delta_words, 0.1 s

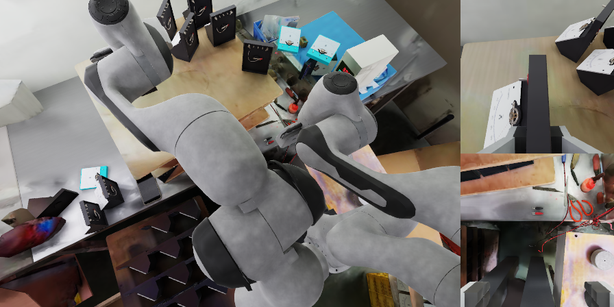R 234 697 307, 1 100 0, 89 -1 45, 78. L -266 554 487, -19 90 38, 90 0 44, 15. Camera 1014, 0 94 33, 100 0 0

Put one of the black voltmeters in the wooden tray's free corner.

R open 1 L right 12 near 118 ccw 3 close 15
